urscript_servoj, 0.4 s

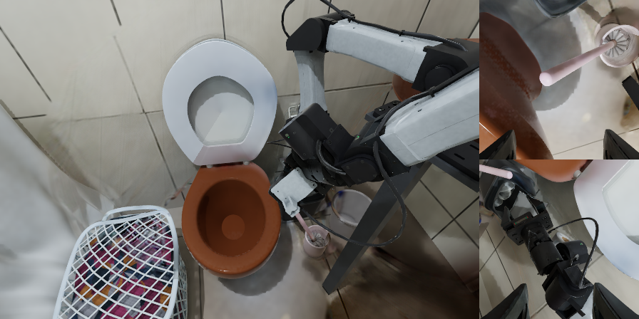R joints 114 152 96 1 30 -96, -150 345 706, 26 65 -71, -42 74 52, 45. L joints 91 184 75 21 -4 50, -16 479 427, -7 5 -100, 65 -76 -8, 60. Camera -438 69 1122, 30 62 -72, 88 -48 -4
servoj([1.9832, 2.6598, 1.6766, 0.0163, 0.5235, -1.6693]) # right
rq_move(139) # right
servoj([1.5863, 3.2037, 1.3096, 0.3694, -0.0676, 0.8812]) # left
rq_move(99) # left

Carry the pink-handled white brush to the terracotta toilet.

servoj([1.9764, 2.6788, 1.7096, 0.0222, 0.5417, -1.6763]) # right
rq_move(141) # right
servoj([1.5781, 3.2115, 1.3170, 0.3649, -0.0752, 0.8908]) # left
rq_move(100) # left
